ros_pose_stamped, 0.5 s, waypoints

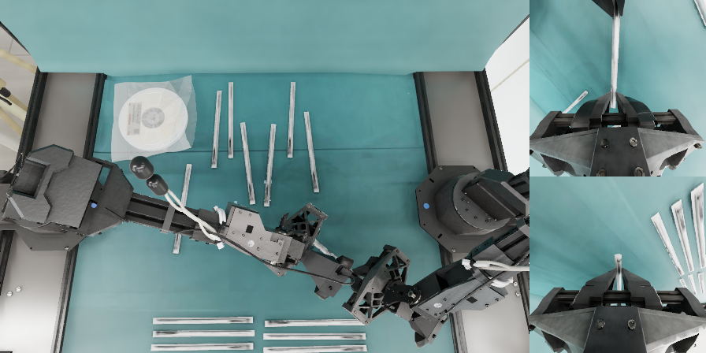R -150 -207 54, 19 24 -95, -77 63 0, 7. L -64 -98 57, 19 -29 -94, -75 57 -33, 8. Camera -156 -16 796, 29 1 -96, 1 -100 -1
right_pose: {position: {x: -0.1498, y: -0.2073, z: 0.0544}, orientation: {x: -0.422, y: 0.893, z: 0.069, w: 0.141}}
right_gripper: {position: 0.0071}
left_pose: {position: {x: -0.0642, y: -0.0978, z: 0.0569}, orientation: {x: -0.426, y: 0.887, z: -0.176, w: 0.023}}
left_gripper: {position: 0.0075}

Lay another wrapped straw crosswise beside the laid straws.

right_pose: {position: {x: -0.1915, y: -0.2000, z: 0.0520}, orientation: {x: -0.559, y: 0.814, z: 0.087, w: 0.130}}
right_gripper: {position: 0.0052}
left_pose: {position: {x: -0.1485, y: -0.0722, z: 0.0572}, orientation: {x: -0.552, y: 0.814, z: -0.171, w: 0.057}}
left_gripper: {position: 0.0050}
